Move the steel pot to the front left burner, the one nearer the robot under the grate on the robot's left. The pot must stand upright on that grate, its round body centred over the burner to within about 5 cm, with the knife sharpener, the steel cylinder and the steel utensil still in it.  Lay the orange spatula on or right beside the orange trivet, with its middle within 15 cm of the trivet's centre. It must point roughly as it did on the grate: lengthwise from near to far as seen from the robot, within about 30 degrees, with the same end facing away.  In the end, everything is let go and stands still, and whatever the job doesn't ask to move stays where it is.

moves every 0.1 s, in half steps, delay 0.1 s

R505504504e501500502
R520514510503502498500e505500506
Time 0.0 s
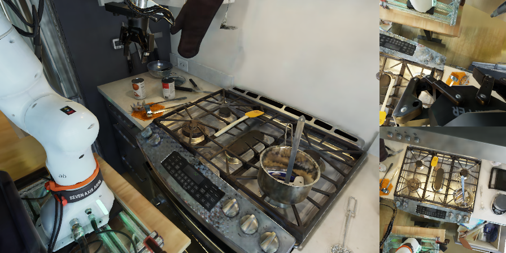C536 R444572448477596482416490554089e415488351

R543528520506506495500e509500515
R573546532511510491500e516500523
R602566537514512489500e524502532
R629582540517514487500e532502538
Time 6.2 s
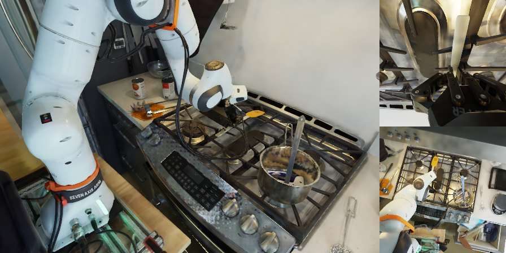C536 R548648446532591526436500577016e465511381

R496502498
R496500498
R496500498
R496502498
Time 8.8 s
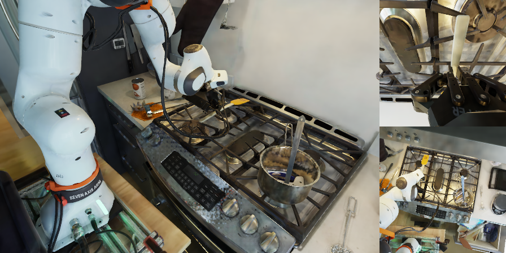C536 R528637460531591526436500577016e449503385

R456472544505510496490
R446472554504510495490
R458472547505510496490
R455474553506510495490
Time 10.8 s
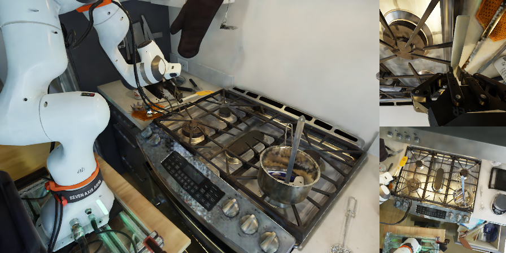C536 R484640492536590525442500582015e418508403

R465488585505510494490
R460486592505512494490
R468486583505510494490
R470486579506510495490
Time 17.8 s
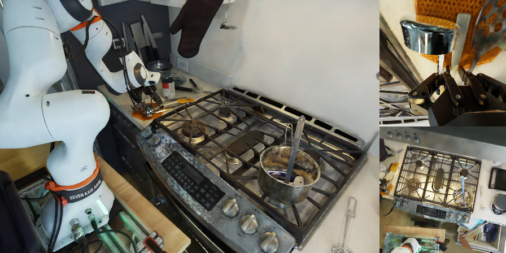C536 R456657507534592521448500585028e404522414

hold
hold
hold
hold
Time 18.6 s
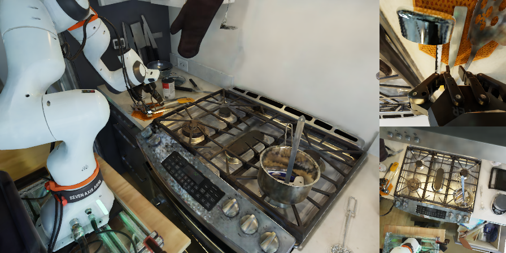C536 R457651510537590523447500585029e403520412

R464378440488476514510
R469376420486468518500
R472374411485460517500
R475406421487466515500
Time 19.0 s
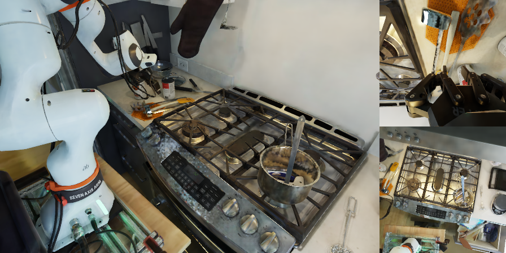C536 R453632507531592525437501578041e407507401

R477436437490476513500
R478468451493486510500
R479490463495490506500
R482500471494494505500
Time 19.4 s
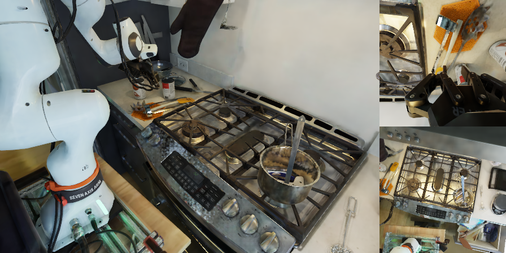C536 R452623502525594525430500571041e413499391

R486500475495494504500
R493494480497496502500
R497490487
R498490491
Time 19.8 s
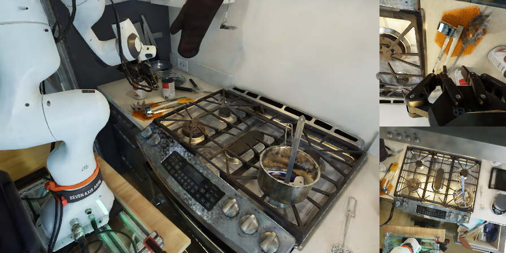C536 R450623499524594524428501569041e413499389

R499494496
hold
hold
R501504502
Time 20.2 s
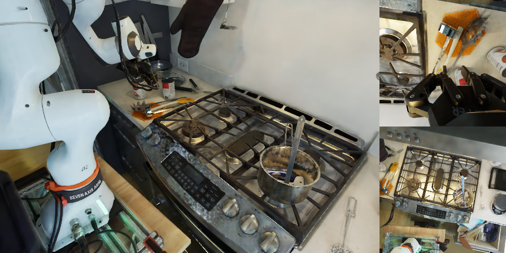C536 R450622498522595524428500569041e415497387

R502504503
R502504503
R501502504
R501502504
R501502504
R501504504
R501502504
R507504502e499502506
R519502498497500500500e505502504
R541502491497498500500e512502503
R567502482494496499500e521500501
R591502470492494499500e532498498
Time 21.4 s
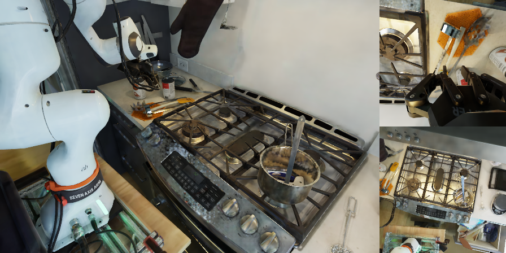C536 R453623497523595523428501569041e416497388

R609502459489492499500e539498495
R623500446487490500500e545496490
R634496435487486500500e551494484
R643492420487484503500e554490476
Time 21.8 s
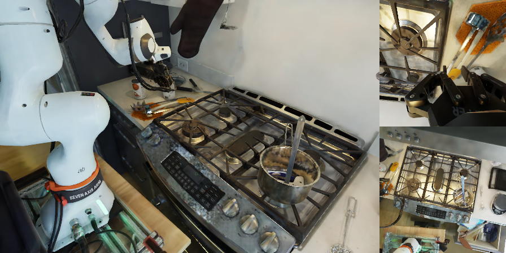C536 R471624490525595518425507566041e421498388

R648488406485484504500e557488466
R650484390486484505500e558486458
R650480377486482505500e555484450
R647480364488480507500e553484444
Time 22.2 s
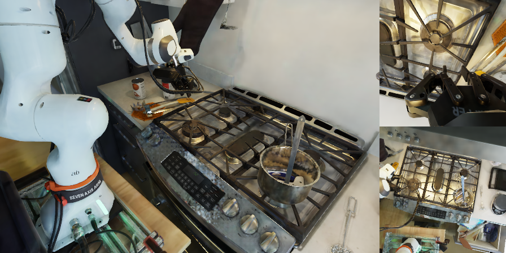C536 R496624476525596511421514560041e430497385

R639480350489480509500e549484439
R631480339489478509500e543484434
R621478329490478510500e536484432
R610476322492478509500e528482431
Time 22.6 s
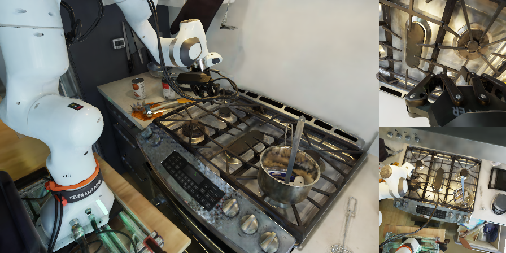C536 R522623452522597505416517551041e438496378

R599474317492478509500e521484429
R585474316493476508500e513484429
R572474315495476509500e506484432
R559474318496478508500e498484436
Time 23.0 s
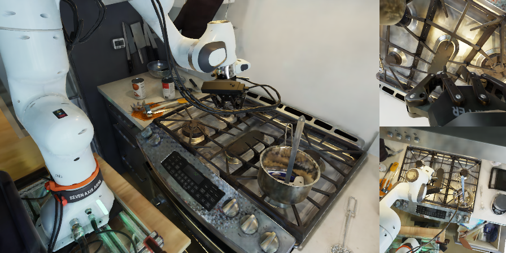C536 R541621423519598500410517541041e444495369

R546474323498478507500e494486439
R535476332498478507500e487486444
R522476342499480506500e484486449
R513476353499482506500e481488456
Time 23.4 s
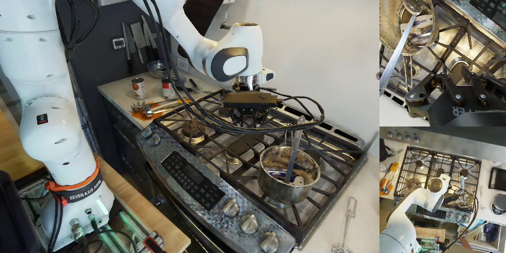C536 R551618393516599497406516530041e445493361

R506478370501482504500e478488461
R498480386501484504500e477490467
R492482405502486503500e476490473
R490482425504488502500e477490477
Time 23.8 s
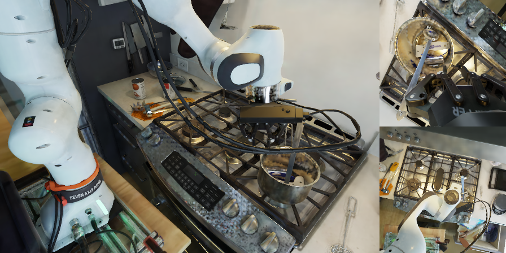C536 R555616371514599496403514522041e445492356

R487484447504492502500e479492483
R486486468504494502500e480492487
R486490488e482494493
R487490503
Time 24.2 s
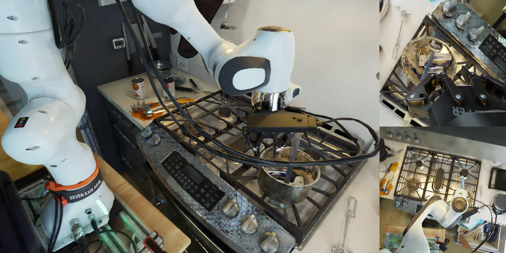C536 R555615361512599495403513518041e444492353

R488492507
R488492507
R488492504
R490492503
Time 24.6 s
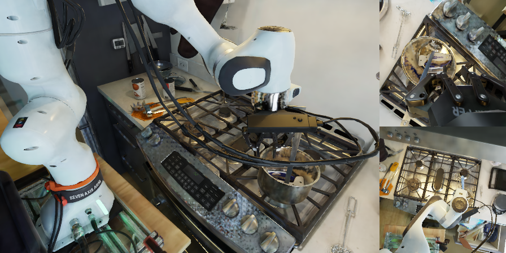C536 R555615361512599496402513517041e444492353

R491492502
R493494500
R496496501
hold
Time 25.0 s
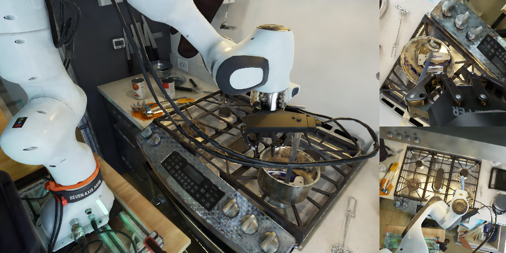C536 R554614361512599497402513518041e443491353

hold
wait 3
R507530502
R508554504
R514570505
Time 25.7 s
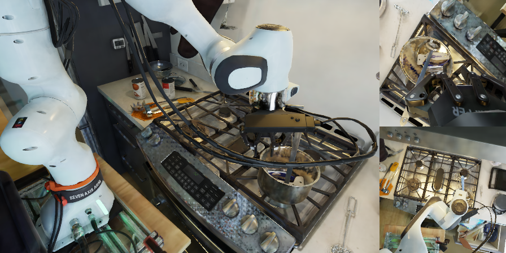C536 R553615362512599498402512517041e443491353

R519562505
R522560506
R525552506
R525546506
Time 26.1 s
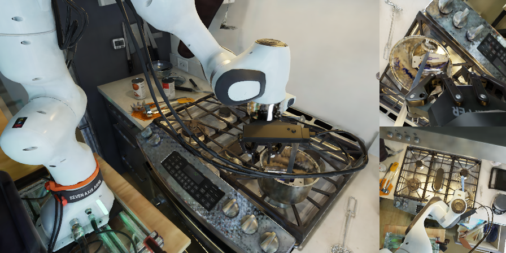C536 R552622362510599498402511517041e447493353

R525542506
R524538504
R524534504
R524532504
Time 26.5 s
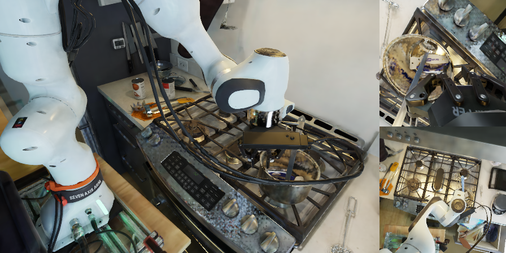C536 R553627362510599498402511517041e450494354

R524530504
R525530506
R523524507
R522518506
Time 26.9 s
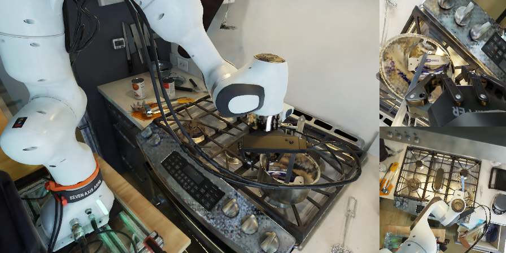C536 R553630362510599498402511517041e452495354

R522514506
R524510504
R524510504
R524510504499502496460
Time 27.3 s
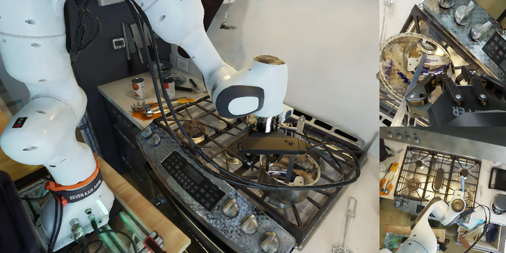C536 R553631362511599498402511517041e453496354

R519510505499502496460
R515508503500502497463
R510506503499502498473
R504502502499500498484
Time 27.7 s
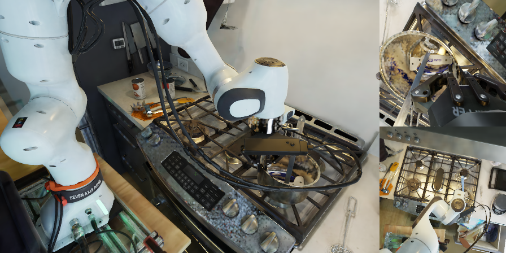C536 R556632363512599498402512517013e455496354

R503498500499500498491
R500498497500500500491
R500498497500502500491
hold
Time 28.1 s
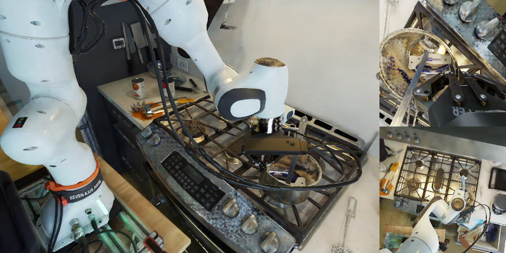C536 R556632363513599498402513517009e455497354

hold
hold
hold
hold
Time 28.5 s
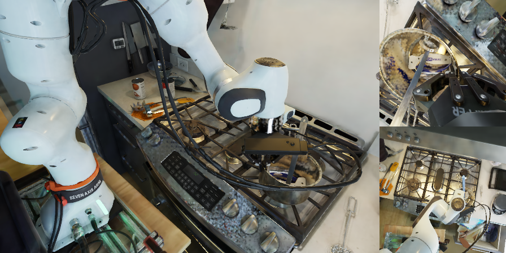C536 R556632363513599498402513518009e455496354

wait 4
R492456506
R487414515
R466410538
R454410561
R441420578
R429438588
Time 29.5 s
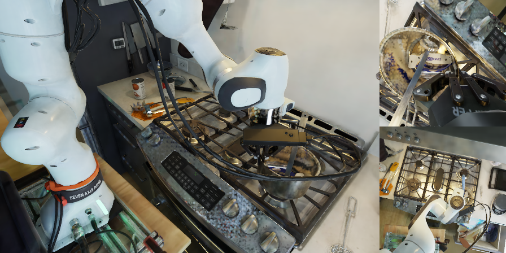C536 R554627367511599498402511519009e451495355

R422452585
R419460582
R440462554
R442462552
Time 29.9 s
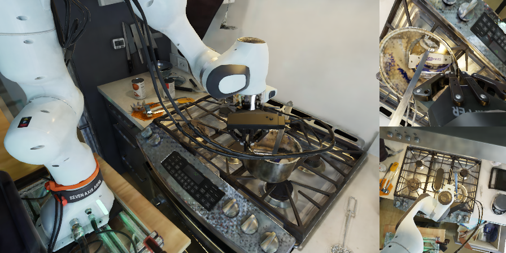C536 R545625381510599498402510519009e445492357

R443460554498498494492
R436460564498498494492
R447460553500496493492
R446458557500496493492
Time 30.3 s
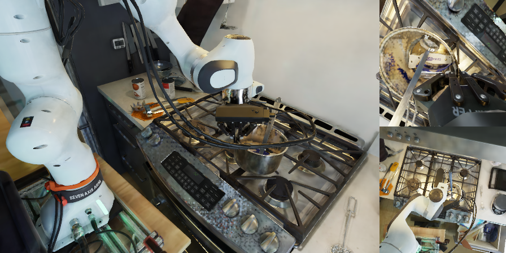C536 R538625389510599497402510519009e441491358

R444458558500498493492
R437460566500498493492
R451460551500498493492
R447462553500498493492
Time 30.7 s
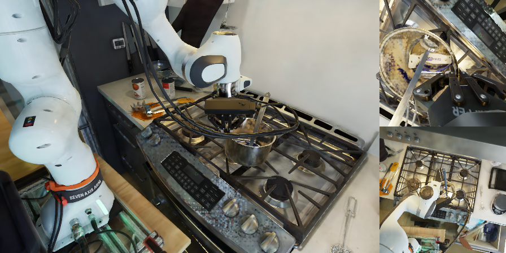C536 R531624399510599498402510519009e438491359

R446462554500498493492
R439462562500498493492
R451462548500498493492
R448462550500498493492
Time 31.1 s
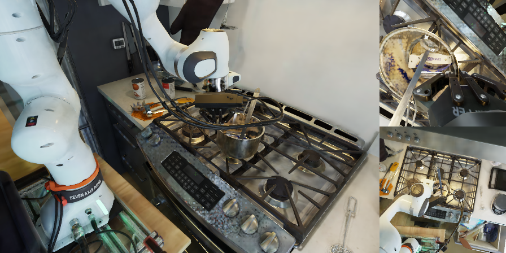C536 R524624408510599498402510519009e435490360

R447462553500498493492
R441462561498498494492
R453462544498498494492
R451462548498498494492
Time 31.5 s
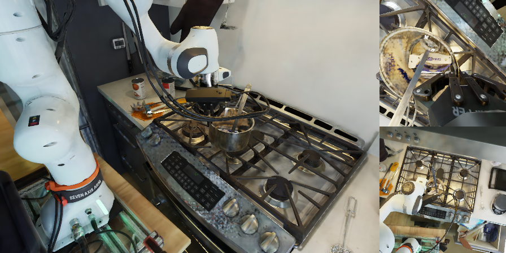C536 R517624417510599498402510519009e433490362

R449462549498498494492
R442462560498498494492
R454462545498498494492
R453462551498498494492
